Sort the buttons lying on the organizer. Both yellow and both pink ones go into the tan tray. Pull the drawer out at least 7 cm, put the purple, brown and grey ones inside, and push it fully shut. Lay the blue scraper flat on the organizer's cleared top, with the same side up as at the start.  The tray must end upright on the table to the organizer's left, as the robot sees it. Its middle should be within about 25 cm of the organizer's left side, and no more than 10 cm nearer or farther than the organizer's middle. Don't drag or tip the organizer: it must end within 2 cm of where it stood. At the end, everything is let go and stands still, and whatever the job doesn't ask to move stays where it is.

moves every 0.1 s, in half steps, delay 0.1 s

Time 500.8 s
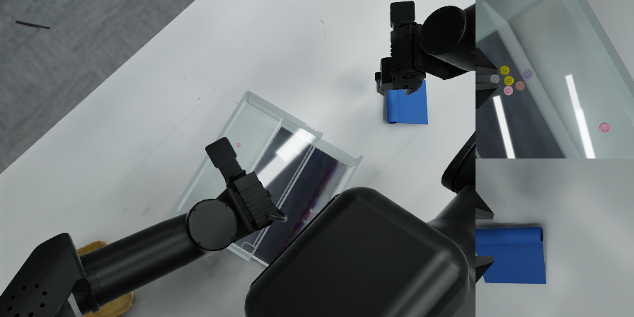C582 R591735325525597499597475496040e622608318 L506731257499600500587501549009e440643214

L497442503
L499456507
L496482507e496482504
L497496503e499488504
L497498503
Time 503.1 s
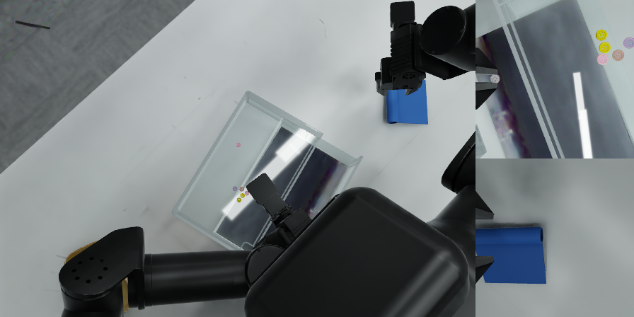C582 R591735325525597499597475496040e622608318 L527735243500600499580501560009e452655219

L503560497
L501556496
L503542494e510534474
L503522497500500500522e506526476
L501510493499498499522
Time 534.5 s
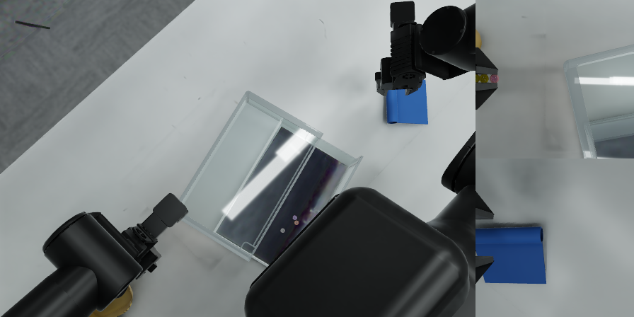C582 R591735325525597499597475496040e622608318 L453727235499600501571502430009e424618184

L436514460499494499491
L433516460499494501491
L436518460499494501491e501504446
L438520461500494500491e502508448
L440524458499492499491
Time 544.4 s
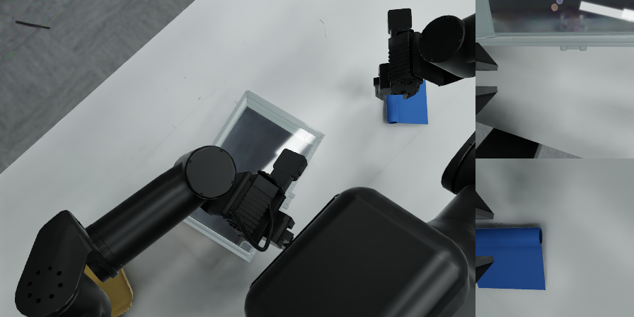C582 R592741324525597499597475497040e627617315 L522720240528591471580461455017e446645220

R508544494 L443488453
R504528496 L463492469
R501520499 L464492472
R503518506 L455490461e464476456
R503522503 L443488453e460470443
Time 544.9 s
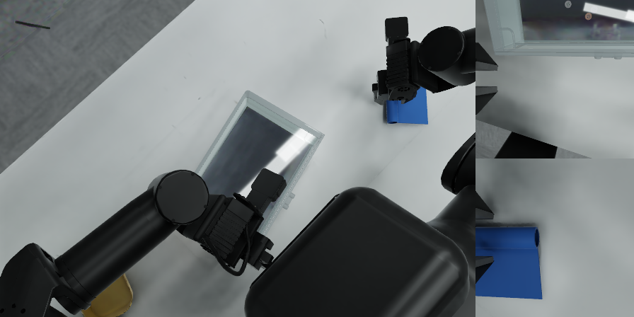C582 R594749324525597499597475498040e632628309 L511718231528591471580461455017e438643209

R501514501 L462492470
R500510500 L463492469
R501508501 L456490459
R503510500 L443488453
R501506501 L465492470e480470463
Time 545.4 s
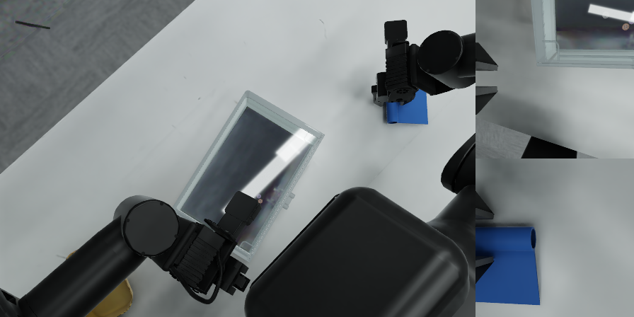C582 R595752324525597499597475498040e634632306 L500716221528592471580461454017e430639197

R501502501500500500460 L468492470e482466464
R500500503500500500460 L452488461
R496502502500500500472 L462492470
R497470500500500500475e488456524 L487496491
R497440500500500503475 Le496478507
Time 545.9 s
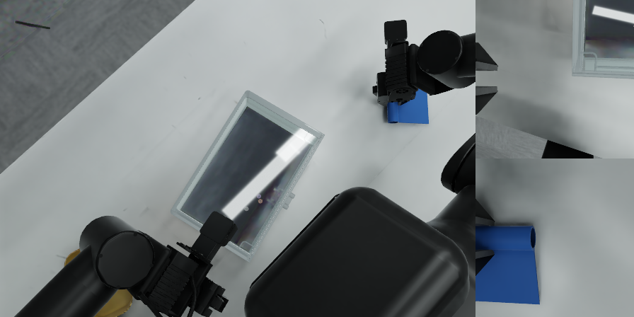C582 R595751324525597499597475497025e633631307 L491714213528592471581462455017e426634186

R503446503501496499475 Le495472512
R511448497500494494490 L496500502
R507442493
R504438507
R502454504 Le498474511
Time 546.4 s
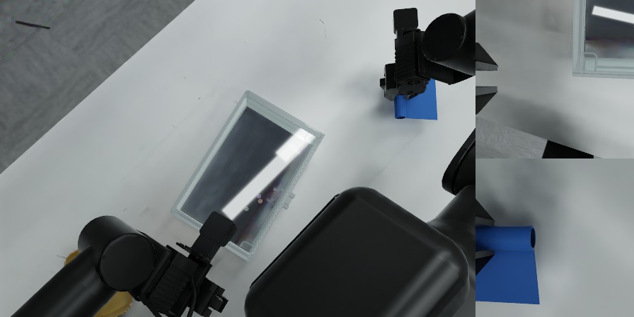C582 R595737323525597499597475498025e621608319 L491714213528592471580462455017e426631187

R500464506 Le496470513
R500468503 L496498499
R499472504
R500478503
R499482501
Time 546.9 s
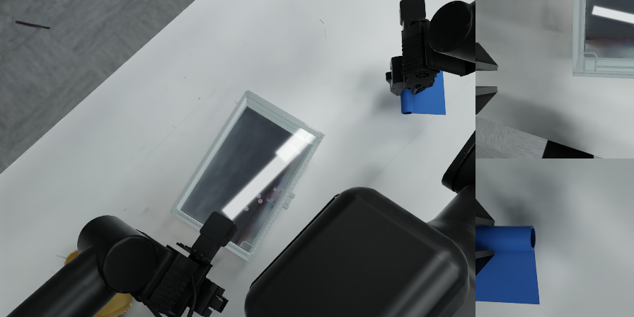C582 R595729323525597499597475498025e616597320 L491714213528592471580462455017e425628188

R499484501e507486493 Le498478511
R499484501e508488491 Le499476513
R499484501
R499486501
R499492501
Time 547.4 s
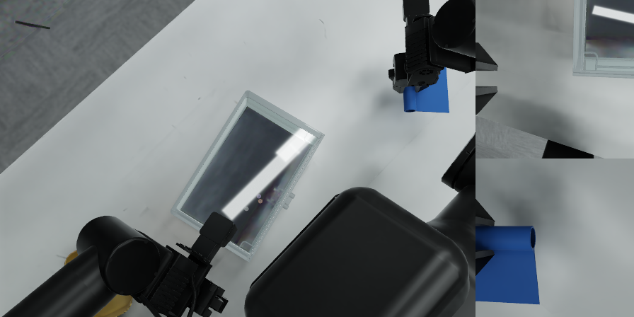C582 R595725324525597499597475498025e616593319 L491714213528592471580462455017e425625189

hold
hold
hold
hold
hold
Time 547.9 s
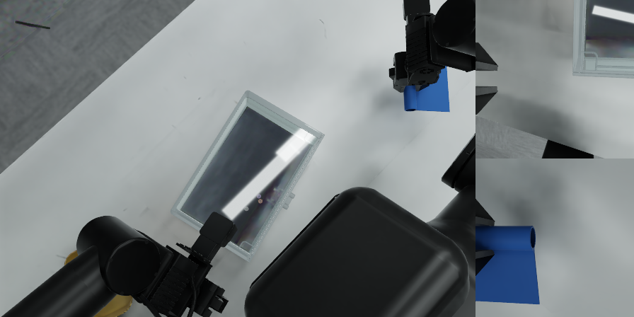C582 R595725324525597500597475498025e616593319 L491714213528592471580461455017e425625189

hold
R474496490
R448492479
R430492473
R428494471
R428494471e535568494
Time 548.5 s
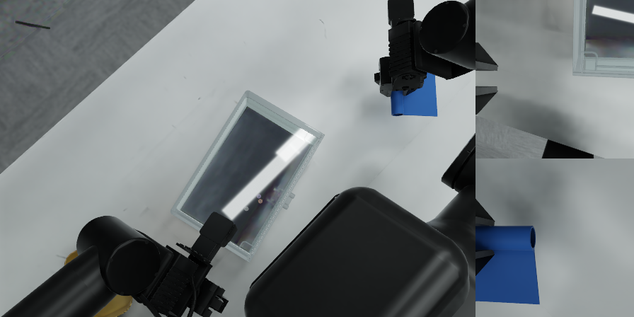C582 R586723320526596500596474498025e618599318 L491714213528592471580461455017e425625190

R427496470e545590487
R423498472
R425498472
R428502469497506506490
R412502468497506509490
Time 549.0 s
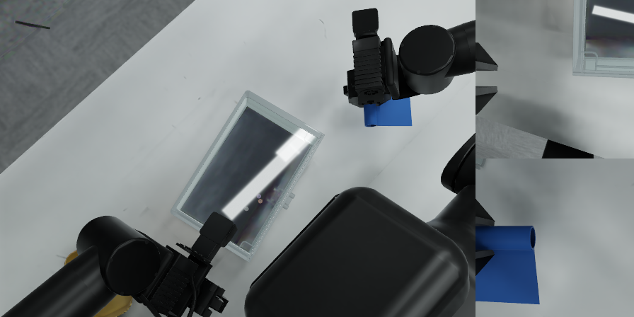C582 R570721313528596500596472500025e630627311 L491714213528592471580461455017e425625190

R410496476500502506490e435532543
R420494483
R419494482
R411494478e402504562
R407492477e393502559
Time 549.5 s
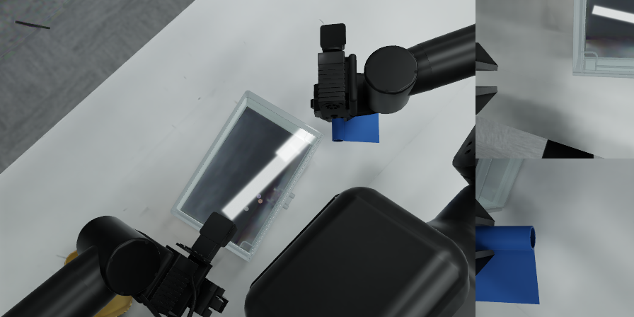C582 R553722306526597497597474497025e619641314 L491714213528592471580461455017e425625190

R409492478e389500552
R413492482504496501490
R420494483
R427498479
R428498477
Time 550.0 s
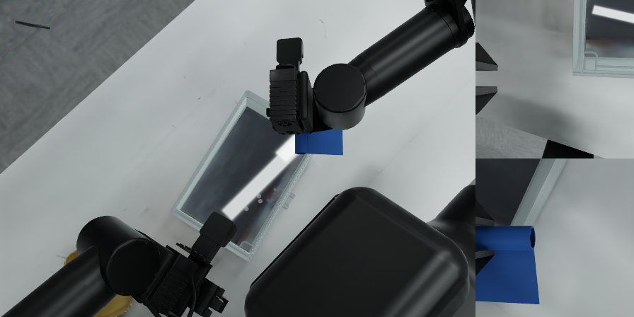C582 R533722299526597498597474498025e595643324 L491714213528592471580461455017e425625190

R427498476
R427498476
R427500476
R430504476
R430508476
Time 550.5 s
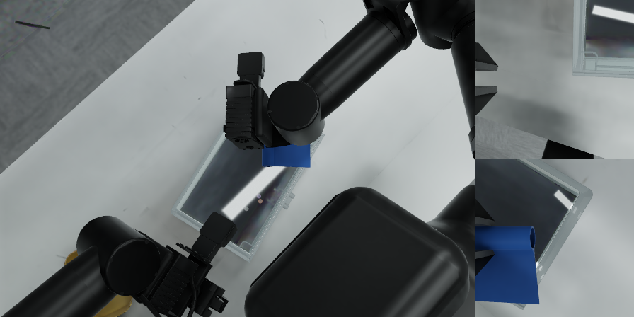C582 R516722293525597499597475498025e574644325 L491714213528592471580461455017e425625190

R443510479e429492491
R467522488e450486495
R485532502
R497530503
R501522499
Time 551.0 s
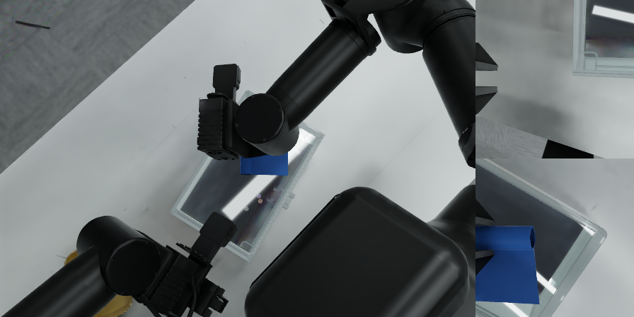C582 R506727289525597499597475498025e562644322 L491714213528592471580461455017e425625190

R500512497500500500515
R500506497500500500515e493492502
R500504497500500500513e493490502
hold
hold
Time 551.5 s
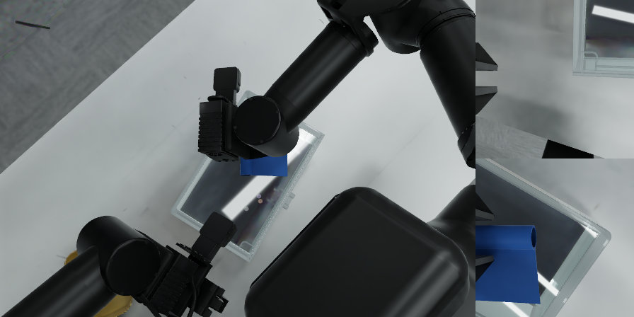C582 R506729289525597499597475498038e561644322 L491714213528592471580461455017e425625190

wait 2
R496472502
R490446505
R511430529
R540428551
R555444559
